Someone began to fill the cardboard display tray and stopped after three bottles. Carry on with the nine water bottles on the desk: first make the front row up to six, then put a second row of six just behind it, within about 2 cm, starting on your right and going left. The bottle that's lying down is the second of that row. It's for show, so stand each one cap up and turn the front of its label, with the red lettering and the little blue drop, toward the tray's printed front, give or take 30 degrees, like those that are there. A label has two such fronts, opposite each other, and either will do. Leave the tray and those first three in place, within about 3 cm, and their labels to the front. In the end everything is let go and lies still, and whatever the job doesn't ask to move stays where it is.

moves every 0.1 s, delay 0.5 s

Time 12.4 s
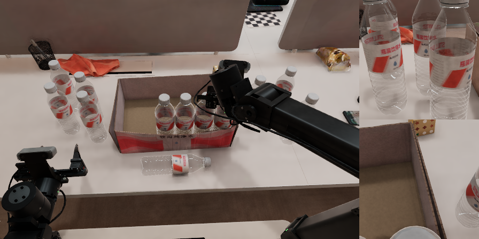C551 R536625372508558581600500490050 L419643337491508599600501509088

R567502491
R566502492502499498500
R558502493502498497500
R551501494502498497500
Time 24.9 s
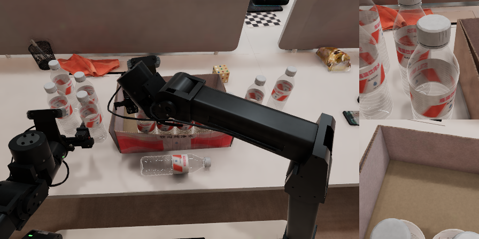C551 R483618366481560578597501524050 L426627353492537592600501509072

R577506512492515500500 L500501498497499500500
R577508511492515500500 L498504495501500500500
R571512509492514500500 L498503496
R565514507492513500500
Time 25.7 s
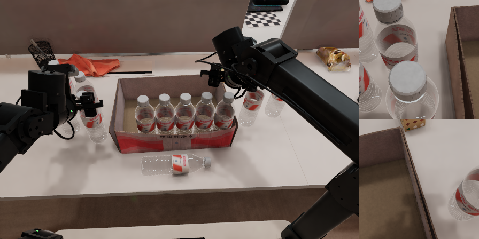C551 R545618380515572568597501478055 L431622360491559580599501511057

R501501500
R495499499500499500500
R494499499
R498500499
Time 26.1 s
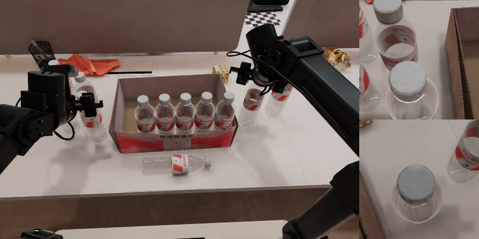C551 R562622381522576561594500466055 L431622361491558581599501511057

hold
hold
L499506509
L498513517
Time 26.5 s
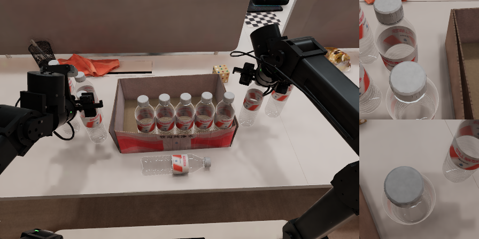C551 R562622381521576561594500467055 L431622361491558581599500511057

L498516524500500501494
L499515528500500501494
L499510524501500500490
L499505519501500500493
L500500511501501500460
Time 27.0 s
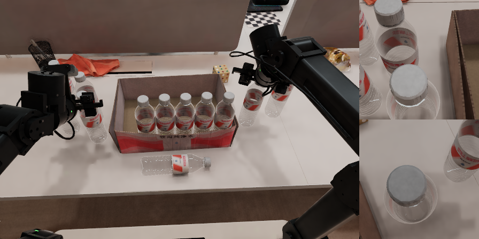C551 R561622381521576561594500467055 L430624363490558581599501511057

L500499505501501499460
L500498502501500499468
L500498502501500500468
L501498501501500500468
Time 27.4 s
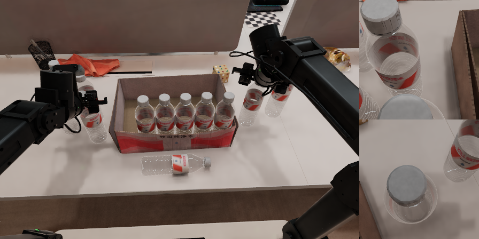C551 R561622381521576561594500467055 L429630372489559580599502512045

L500488504504499499490
L499478507507499499490
L498456508509498499490
L499435509511498499490
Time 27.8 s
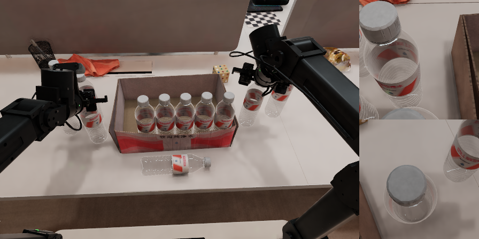C551 R561622381521576561594500467055 L429630373490559580599502511033

L499436509512498499490
L498451507510498499490
L498476503505499499490
L498489503504499499490
L499487505506499499490
L500482507508499499490
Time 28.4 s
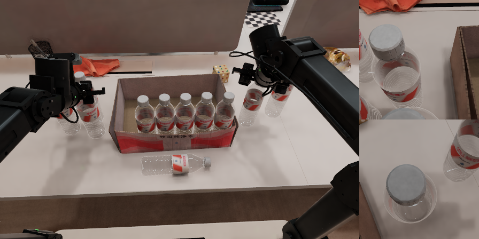C551 R561622381521576561594500467055 L429620374490557582599502511033

L500479508509499499490
L499479508509499499490
L499479507509499499490
L500479507509499499490
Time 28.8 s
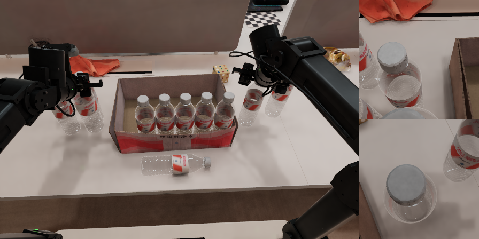C551 R561622381521576561594500467055 L429617373490557581599502511033

L500478508509499499490
L499477508509499499490
L499477508509499499490
L500467509509503498490
L501457510508506498490
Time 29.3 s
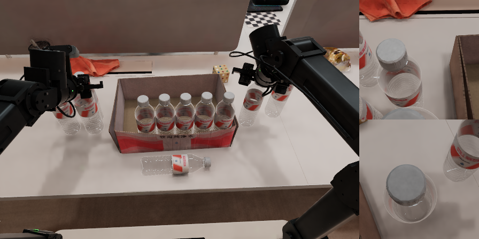C551 R561622381521576561594500467055 L429618373490558581599502511033

L503439512508512499490
L505429512507517500490
L511431511507520500490
L516439509506521500490
L528453510507521500490
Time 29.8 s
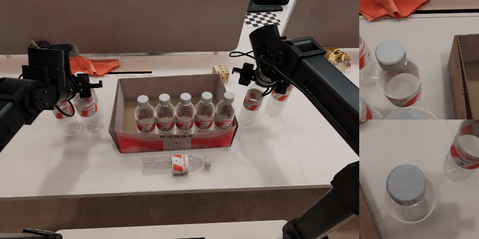C551 R561622381521576561594500467055 L429614374493558581600501508033

L537461511509521499490
L550468514512522497490
L559471517515524495490
L557479517516523494490
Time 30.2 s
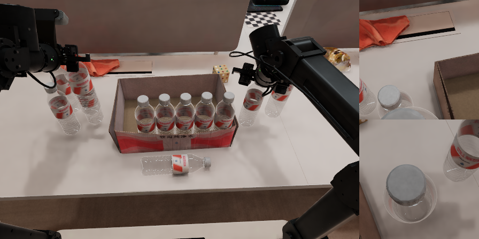C551 R561622381521576561594500467055 L430596378508557582599501490033

L550482516517521494490
L536496512514517496490
L527508510511515497490
L518521504507512499490
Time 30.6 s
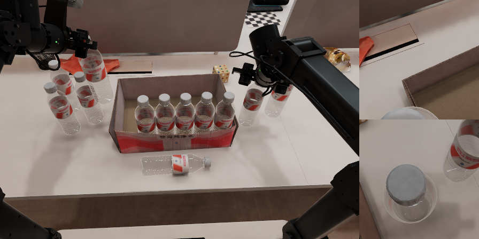C551 R561622381521576561594500467055 L443590382528556578594501465033

L514527499505511500490
L508520490505507500490
L505508484506505500490
L505491483508504498490
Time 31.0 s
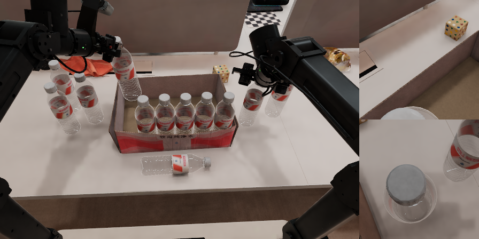C551 R561622381521576561594500467055 L460598387549550571582500443032

L504484486509503497490
L503482488509502497490
L503482489509502497490
L503482490508502496490
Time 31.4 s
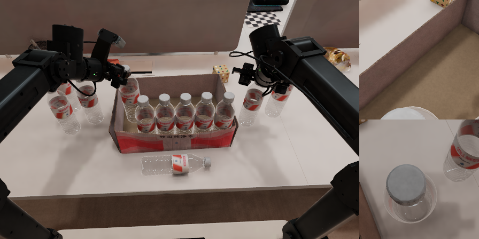C551 R561622381521576561594500467055 L461618382551558563579499438032

L504481490508503496490
L504483491508503496490
L505485492508503496490
L506488496508503495490
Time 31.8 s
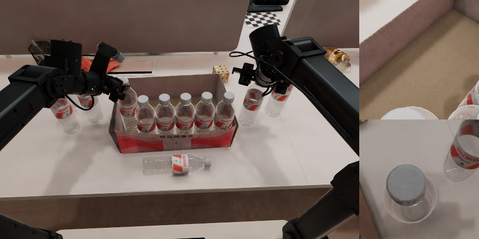C551 R561622381521576561594500467055 L460621376551559563578500438032

L507490500508503495490
L507490503508503496490
L506490504507502496490
L504494503505501497490
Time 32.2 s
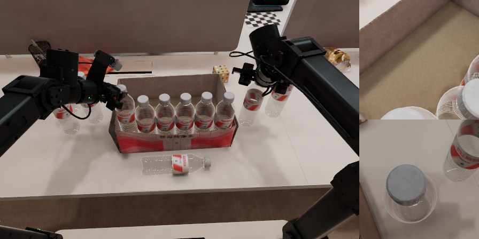C551 R561622381521576561594500467055 L459623370550559563578500438032

L502497502503501499490
L501502501501500500490
L500508499499500500490
L500504500
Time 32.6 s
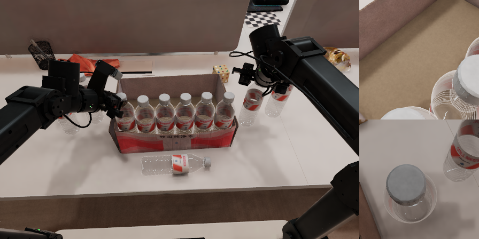C551 R561622381521576561594500467055 L459628369550560563578500438032

L501500501500500500490
hold
hold
hold
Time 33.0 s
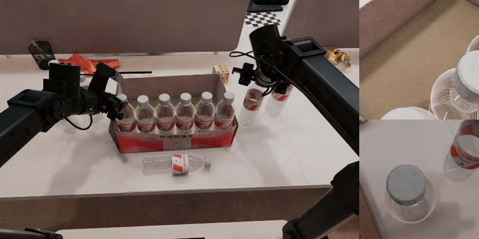C551 R561622381521576561594500467055 L459629368550559563578500438032

hold
L500500501500500500518
L500500500500500500518
L500500500500500500515
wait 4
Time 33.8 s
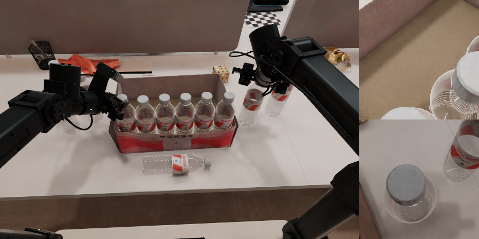C551 R561622381521576561594500467055 L459629369550559564578501438048

R503506508 L497487496
R506512516500500499500 L494476493
R507517524499499499496 L479469496498498501500
R508519527 L464472500496495503500
R505514524500498500491 L445489514492491504500
R504508520501498501493 L433505524490489505500
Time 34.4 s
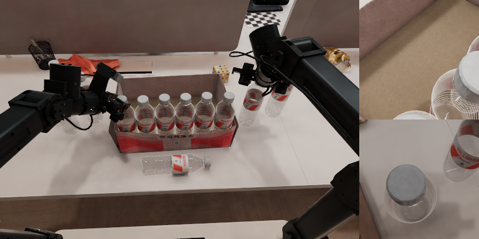C551 R561622381521576561594500467055 L459629369550559564578501438050

R501503512501499501460 L434516527490489504505
R499501506501499501460 L443515525491490503505
R500491505503500500469 L458511520493493502500
R502482508507501499469 L467509514495495502500
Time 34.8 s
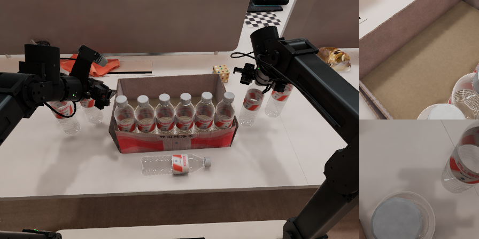C551 R565628389523577559594498466050 L449617370545559567582502443050

R503462508508501499469 L479506508496497501500
R504442508510502499490 L486504504497498500500
R504445508510502499490 L497502498
R504462506507502499490 L504501495499501500500
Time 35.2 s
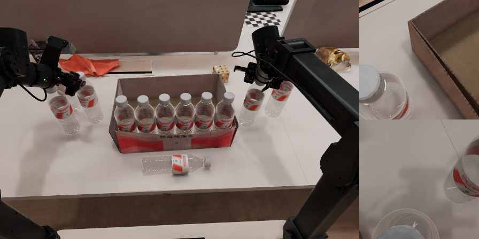C551 R566630392522577560594499466032 L424621381531569566590501456054

R503486504503501498490 L505500495
R502496503503501499490 L503500496
R501493506505501499490 L501500497
R501488508507501500490 L500500497
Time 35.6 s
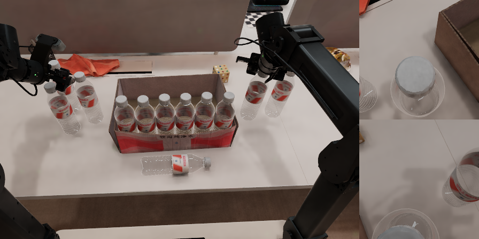C551 R566619393522575563594500466032 L416622385527571564592501460054

R501484509508501500490 L500500498
R501484509508501500490 L501500498
R501485508507501500490 L501500497
R501485508507501500490 L500500497
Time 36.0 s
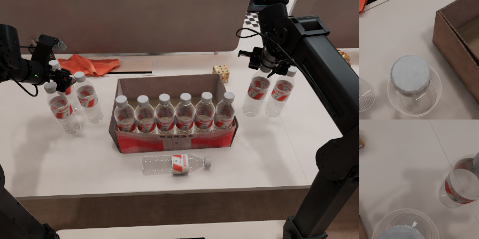C551 R566617392523576561594498466032 L417623384528572564591501459054

R501485508507501500490 L500500498
R501485508507501500490 L500500498
R501485508507501500490 L500500497
R501487507507501500490 L500500497
R502491505505501499490 L501500497
R502494502 L501500497
R501496500 L500500498
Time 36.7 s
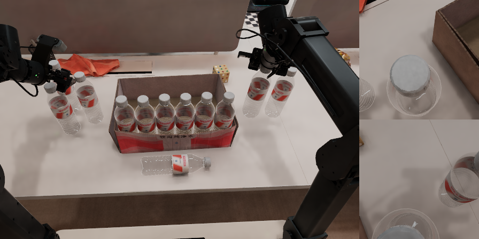C551 R566617392523576561594499466032 L417623384528572564591501459054

R501497499 L500500498
R501497499 L500500497
R501496500 L500500497
R501496500 L500500498
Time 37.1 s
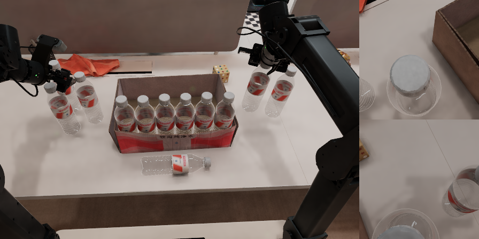C551 R566614395523573564594501466032 L417623384528572564591501459054

R501496500 L501500498
R501496500 L500500497
R501496500 L500500497
R501496500 L500500498
R501496500 L500500498
R501497500 L500500497
L501500497
L501500498
L500500498
R497495498499495501490 L500500497
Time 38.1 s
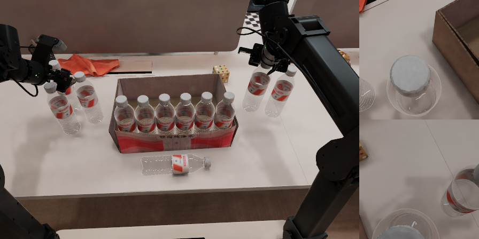C551 R567614394524572565594500465032 L417623384528572564591501459054

R494490496498491501490 L500500497
R488474492498483501490 L500500498
R483462489498477501490 L500500498
R479457491501474501490 L500500497
R476462493503474500490 L500500497
R468476494503474501490 L501500498
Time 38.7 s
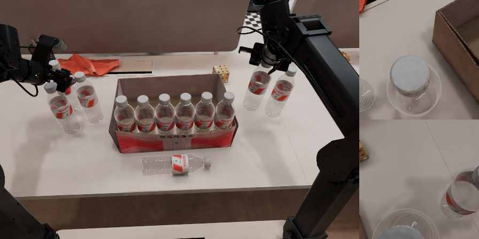C551 R566613394522572565595500468032 L417623384528572564591501459054

R461485496503474501490 L501500498
R448494499503472502490 L500500497
R438497501504469504490 L500500497
R438504505503470505490 L500500498
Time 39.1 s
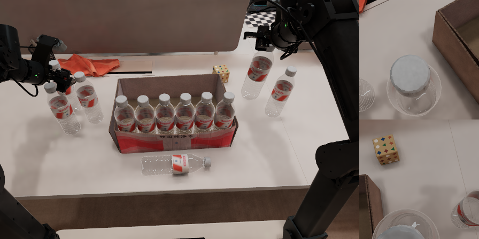C551 R561595391504570572600501493032 L417623384528572564591501459054

R444509508502473504490 L500500497
R457523510498476502490 L500500497
R465534509496477501490 L500500497
R476545507494481500490 L501500498
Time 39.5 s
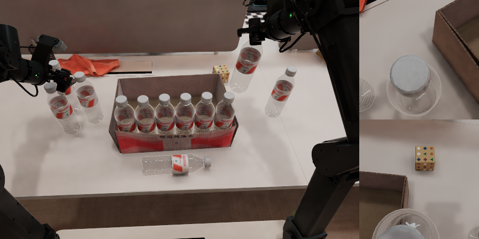C551 R549589389483566573597499523032 L417623384528572564591501459054

R483549504493483499490 L501500498
R490542500493489499490 L500500498
R494534496494493500490 L500500498
R498525493495495500490 L500500498
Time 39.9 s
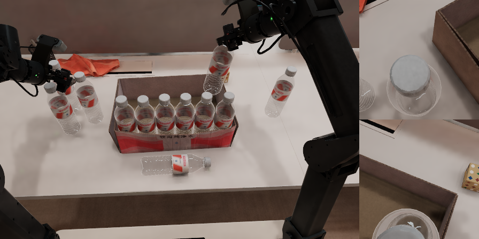C551 R532595392462566564586500551032 L417623384528572564591501459054

R501517490496496500490 L500500498
R503509489497497501490 L500500498
R503506489498497502490
R501507489498496503490
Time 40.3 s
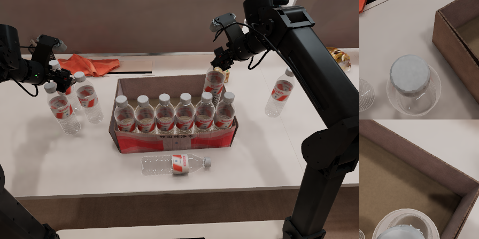C551 R529614393459575552579500561032 L417623384528572564591501459054

R500509490498496503490
R497512493499497504490
R496514495499497504490
R496516496498498503490
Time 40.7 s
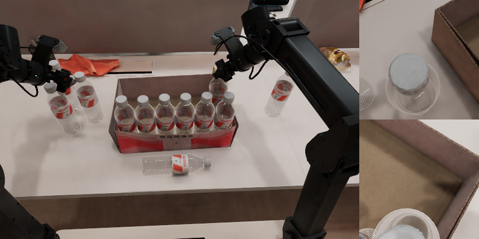C551 R533622390463579549579499562032 L417623384528572563591500459054

R497516496497498502490
R500516496497499502490
R504518495496501502490
R501514496496500502490
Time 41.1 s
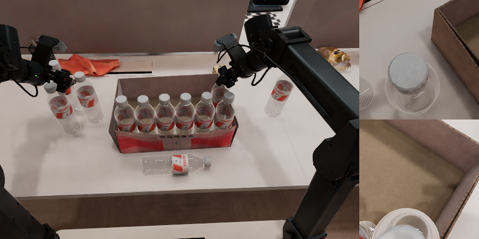C551 R534625389463579549578498562032 L417623384528572563591500459054

R499510497495499501490
R498511497495498501490
R498511497495498500490
R498511496495498500490
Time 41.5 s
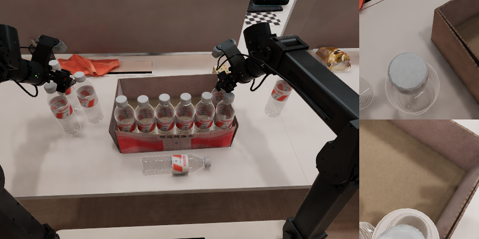C551 R534629388462578550578498562032 L417623384528572563591500459054

R499511496495498500490
R499511496495499500490
R499511496495499501490
R500511496495499501490
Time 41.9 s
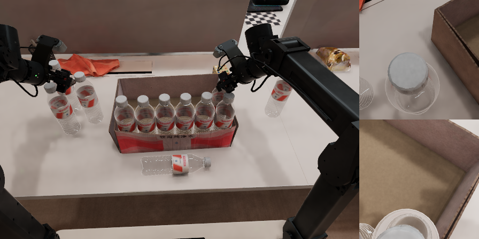C551 R535629389462577551579499562032 L417623384528572563591500459054

R499511496495499501490
R498511496495498501490
R499511496495498501490
R498511496495498501490
R498511496495498501490
R498511496495498501490
R498511496495498501490
R498511496495498501490
R498511495495498500490
R499510495496499500490
R499510495496499500490
R499510495496499500490
R499510495496499500490
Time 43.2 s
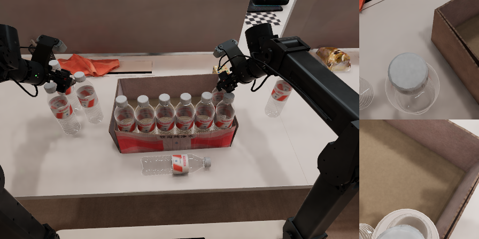C551 R535629389461577550579499562032 L417623384528572563591500459054

R499510495496499500490
R499509495496500499490
R500509495496500499519
R500509495496500499519
R500509495496500499515
R499505495497500500500
R499504495
R499504495
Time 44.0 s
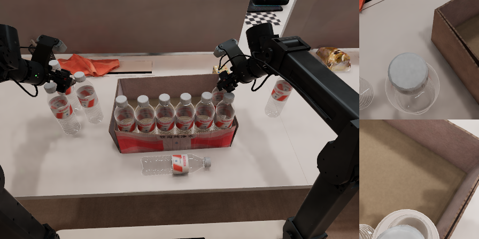C551 R535629389461577550578500562033 L417623384528572563591500459054

R499503495
R502492492499497499500
R504481489500494497500
R504471475502491496500
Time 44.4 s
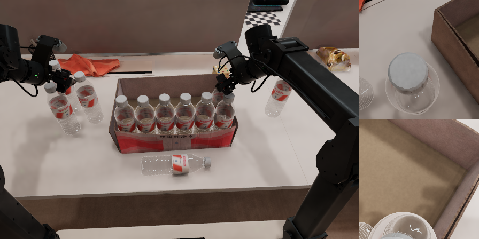C551 R535630389461578549578500562049 L417623384528572563591500459054

R502467462503488496500
R501476445504485496500
R500488435504483497500
R500509432504482497505
R499522435504481497505
R494541448505478496505
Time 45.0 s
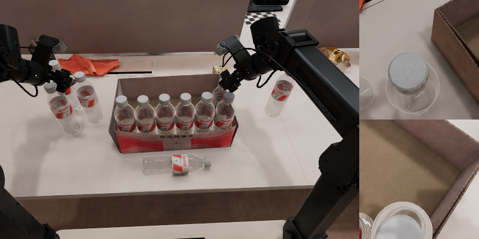C551 R537622385461578549573493568049 L417623384528572563591500459054

R490553459506476496500
R487562470508474496500
R486563475510472496500
R486557480511473496500
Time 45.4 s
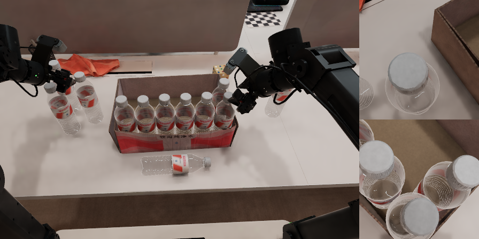C551 R539620362456576547558484580053 L417623384528572563591500459054

R487550483511474496500
R489537487510478497500
R491531488508482498500
R493520491505488499500
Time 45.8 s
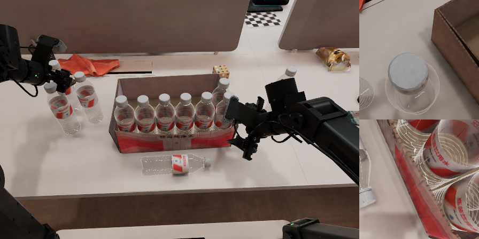C551 R537642347448576539530473592056 L417623384528572563591500459054

R495513492502492500500
R496503495499497501500
R498497495496500502500
R498497495496500502500
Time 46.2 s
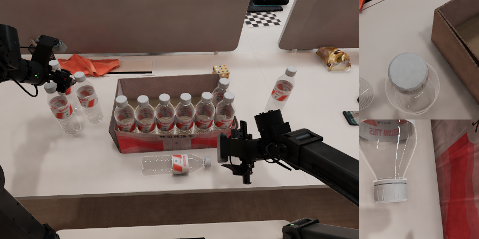C551 R533662342442574533498458591056 L417623384528572563591500459054

R499500494496500502500
R499501493495500501500
R499501493496500501500
R498502493496500501500
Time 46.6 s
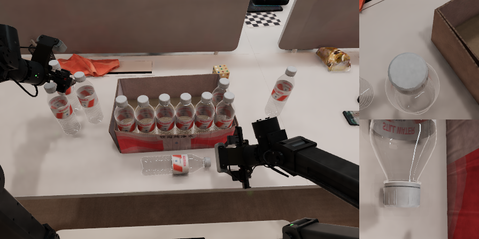C551 R532664342441574533493455589056 L417623384528572563591500459054

R498502493496500501500
R499502493496500501500
R499502494496500501500
R499503494496500501500
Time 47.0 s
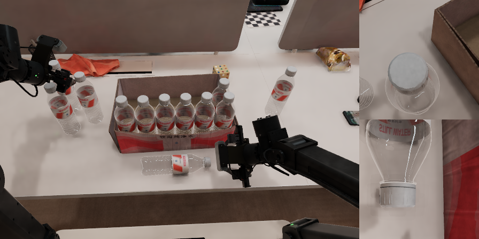C551 R532663342441574533493455589056 L417623384528572563591500459054

R499503494496500501500
R499502494496500501500
R499502494496500501500
R499503494496500501500
R499503494496500501500
R499502494496500501500
R499502494496500501500
R499502494496500501500
R499503494496500501500
R499502494496500501500
R499502494497499501500
R499502495497499501500
R499502495497499501500
R499502495
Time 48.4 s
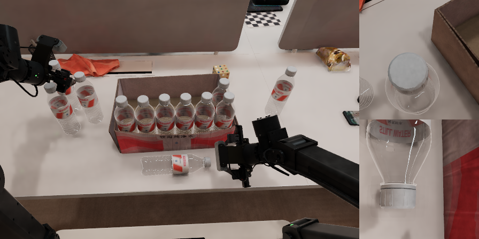C551 R532663342440573533493455589056 L417623384528572563591500459054

R499501495
R499501495
R494508497498500500500
R489514499500499499500
